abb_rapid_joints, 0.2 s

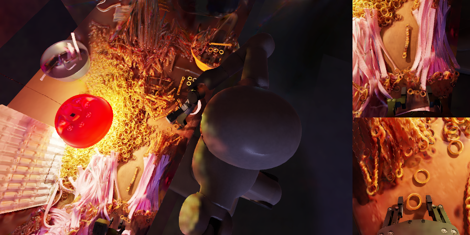R joints 38 75 -82 -127 43 32 9, 257 -127 18, 20 49 -85, 93 -37 1, 40. L joints -23 108 49 -94 -50 -12 -68, 277 417 183, 14 -56 -82, -97 -25 0, 35. Camera 123 155 1014, 15 -31 -94, -90 -44 0
T_ROB_R: MoveAbsJ [37.6,75.1,-82.4,-126.6,43.3,31.6,9.0], vmax, fine, tool0;
T_ROB_R: g_MoveTo 40.3;
T_ROB_L: MoveAbsJ [-22.9,108.3,49.1,-94.3,-50.1,-12.3,-68.0], vmax, fine, tool0;
T_ROB_L: g_MoveTo 35.3;

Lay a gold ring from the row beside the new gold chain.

T_ROB_R: MoveAbsJ [37.3,74.5,-82.7,-125.9,43.0,31.1,8.8], vmax, fine, tool0;
T_ROB_R: g_MoveTo 41.0;
